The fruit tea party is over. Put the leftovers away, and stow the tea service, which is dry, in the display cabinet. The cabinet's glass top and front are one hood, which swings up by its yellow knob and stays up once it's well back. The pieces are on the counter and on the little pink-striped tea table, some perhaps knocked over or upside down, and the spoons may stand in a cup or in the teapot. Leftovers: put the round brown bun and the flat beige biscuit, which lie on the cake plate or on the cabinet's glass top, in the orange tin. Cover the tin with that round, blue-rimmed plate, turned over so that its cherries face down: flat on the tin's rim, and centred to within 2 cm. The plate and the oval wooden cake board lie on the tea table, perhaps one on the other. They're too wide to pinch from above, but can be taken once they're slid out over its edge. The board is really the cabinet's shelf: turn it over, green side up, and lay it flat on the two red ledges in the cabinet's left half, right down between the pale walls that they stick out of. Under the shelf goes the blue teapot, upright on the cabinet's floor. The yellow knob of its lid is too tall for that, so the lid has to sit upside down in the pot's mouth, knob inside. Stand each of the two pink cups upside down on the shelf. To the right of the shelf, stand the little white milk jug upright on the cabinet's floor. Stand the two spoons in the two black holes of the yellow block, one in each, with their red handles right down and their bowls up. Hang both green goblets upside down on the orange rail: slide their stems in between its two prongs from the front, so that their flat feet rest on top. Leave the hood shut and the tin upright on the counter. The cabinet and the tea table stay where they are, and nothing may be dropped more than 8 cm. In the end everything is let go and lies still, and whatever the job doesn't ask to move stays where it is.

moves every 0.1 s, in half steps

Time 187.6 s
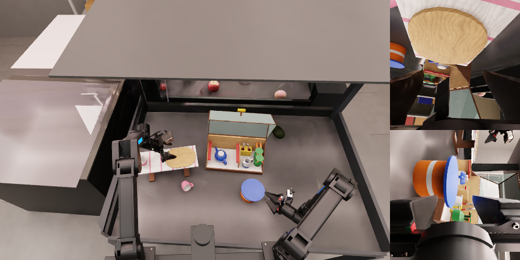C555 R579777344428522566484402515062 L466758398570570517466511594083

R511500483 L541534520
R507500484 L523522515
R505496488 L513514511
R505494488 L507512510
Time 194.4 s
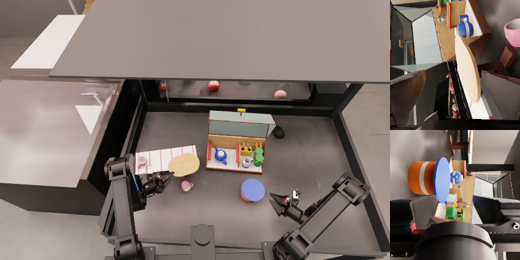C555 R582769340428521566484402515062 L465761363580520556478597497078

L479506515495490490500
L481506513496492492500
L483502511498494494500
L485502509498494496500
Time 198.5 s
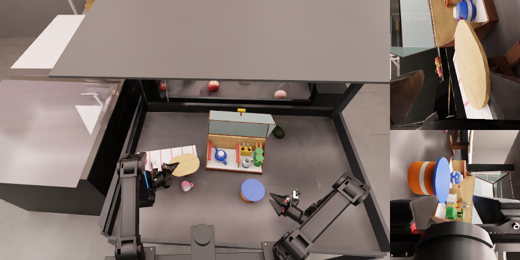C555 R582769340428521566484402515062 L471761374569526568481597483083

hold
L500502502498498498460
L500502502498500498460
L500500500500500500460
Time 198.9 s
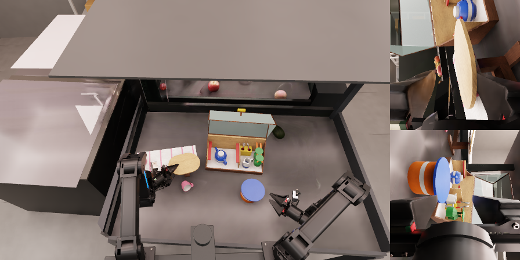C555 R582769340428521566484402515062 L471761375569526568482597482044

L500500500500500500460
L500500500500500500462
L500500500500500500478
L500500500500500500495
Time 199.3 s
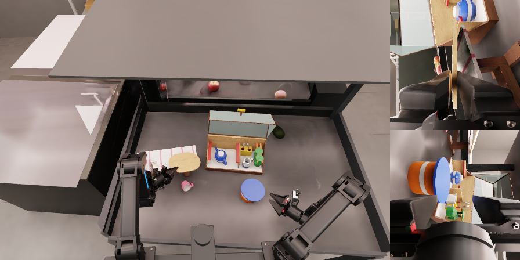C555 R582769340428521566484402515062 L471761375569526568482597481006

L500500500500500500495
L500500500500500500495
R502498500500500500465
R502496500498500500465
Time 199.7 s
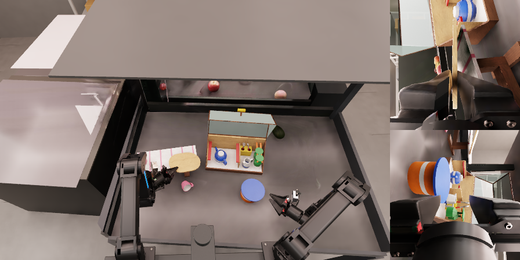C555 R583769340428521566485402515042 L471761375569526568482597481006

R506488498494500500478
R510482497490500497495
R514476497486500497500
R514472495482502497500
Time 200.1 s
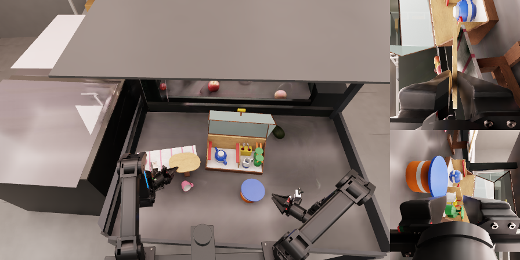C555 R585765340429526565484403520028 L471761375569526568482597481006

R514460497474502497500 L500492500
R516452497468502496500 L500486500
R512444503462504494500 L500474500
R504442504458506496500 L500468500
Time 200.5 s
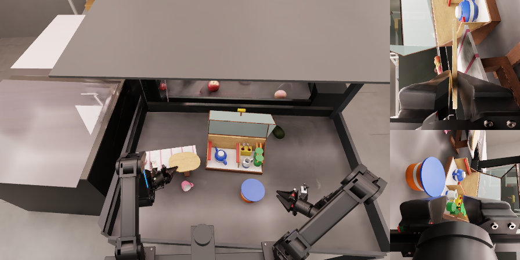C555 R587754340431540560481410539028 L471758374569526568482596481006

R495442512456506496500 L500468502506504502495
R487444515454506496500 L498474502512508505495
R479448519452508495500 L504478496522518509495
R473452521452510495500 L513478491529524512495
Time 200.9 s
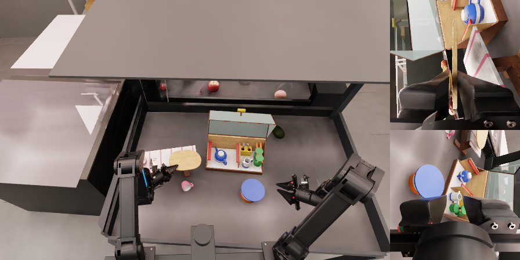C555 R584742343435557549479424561028 L472754374572523565478597490006

R465456522452510495500 L523476487533528514495
R461458524452510495500 L531476486535528514495
R455464524452510493500 L537478484535528514495
R454466528452510493500 L541478484537528512495
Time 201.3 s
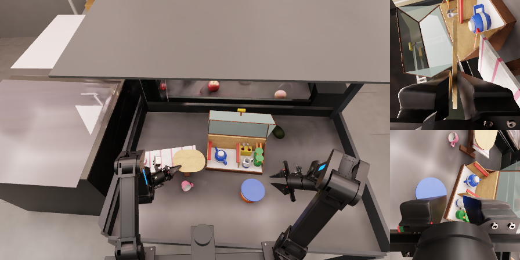C555 R575734348438571533478444580028 L477751372580517557471595512006

R452470530452510493500 L543480480535526512495
R450470529452512491500 L547484476535526514495
R448476527452512491500 L554488473535528514495
R451478525452512491500 L556488471535528514495
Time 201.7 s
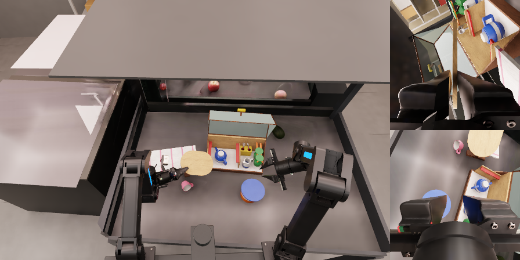C555 R564728354442580514479469593028 L486749368588514546468588535006

R451486521452512491500 L558486473537528512495
R451488519452510489500 L560486473537526512495
R455494516452510489500 L564486471537526512495
R459496512452510489500 L564488469537526514495
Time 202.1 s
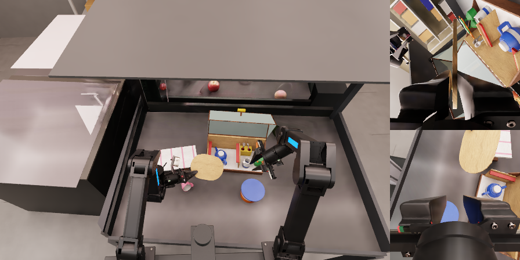C555 R554726358445583493482497598028 L497747363593512534469575558006

R468502506452510489500 L564490469535528514495
R470504502452508489500 L564492469535528514495
R480506495458508490500 L564492469535528512495
R488508491466506490500 L562492471535526512495
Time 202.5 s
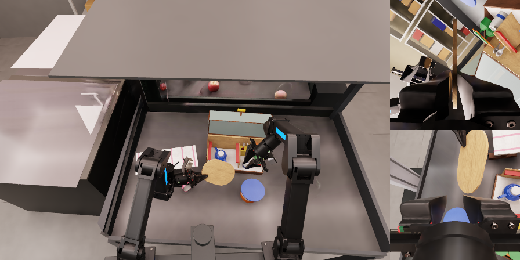C555 R548726359447581473486523596028 L510745357597514520475558577006

R498506494478504493500 L539494480524518507495
R500504496486502493500 L531494484520516507495
R502504496488502493500 L531494486520516507495
R502504496490502493500 L531492488522514507495
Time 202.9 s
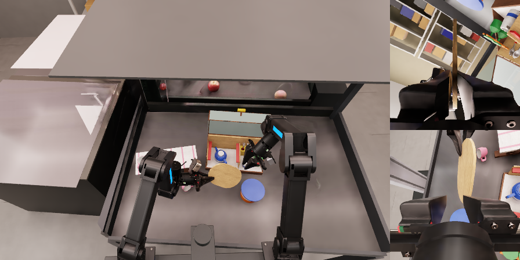C555 R547727358448579468488531594028 L516745354598517512481547586006

R502504496490502493500 L525494487516512505495
R504504498494502494500 L519496491512510505495
R504504498496500496500 L514496495512508505495
R504504500 L516496495512508503495
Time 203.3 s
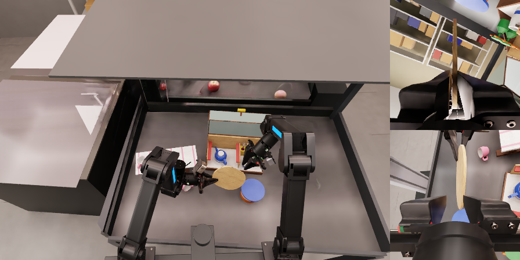C555 R547727358448578466488533594028 L520744352598519508485540591006

R504502500 L516496495510508503495
R504502500 L514494497508508502495
L512494495508506502495
L512496495508506502495
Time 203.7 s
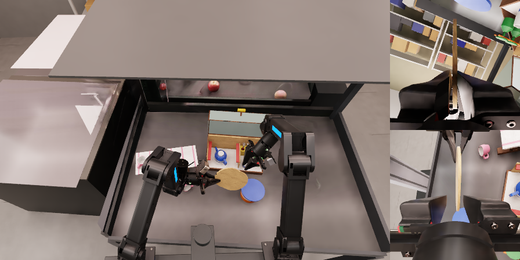C555 R547727358449579465489534593028 L522744351598521505488535593006

L508498496506504500495
L502498498
hold
hold
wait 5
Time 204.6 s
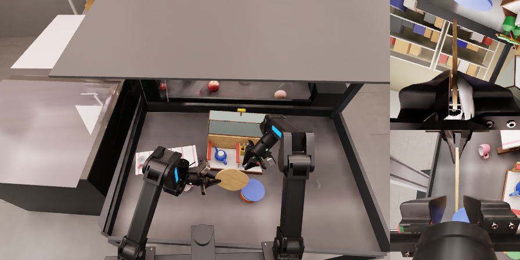C555 R547727358449579465489534593028 L523744351598521504489533594006

hold
hold
hold
R496506496
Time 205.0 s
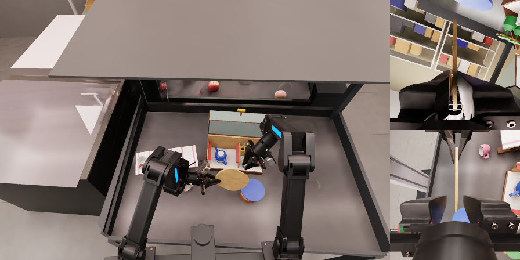C555 R547727358449579465489534593028 L523743351598521504489533594006

R490512493500500498500
R486518493500498496500
R484518495502498494500
R484518495502498494500
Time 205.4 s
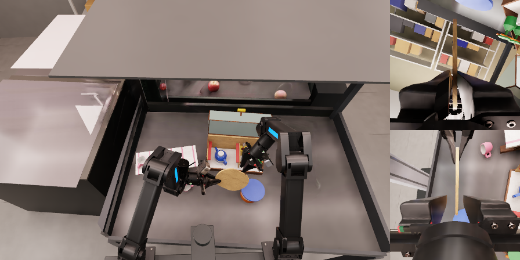C555 R545730357452580464488535593028 L523743351598521504489533594006

R486518495502498494500
R486518495
R488518495502498496500
R492512498
